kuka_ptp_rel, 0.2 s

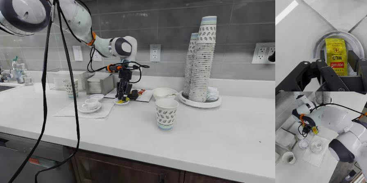R joints -1 49 -1 -69 -3 98 18, 658 -41 31, -35 -5 -93, 29 94 -16, 46. Camera 141 -562 343, 74 58 -35, 61 -79 -2

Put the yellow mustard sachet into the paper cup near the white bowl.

PTP_REL {A1 0.01, A2 0.16, A3 0.00, A4 -0.11, A5 0.01, A6 0.28, A7 0.02}
GRIP(46.8)
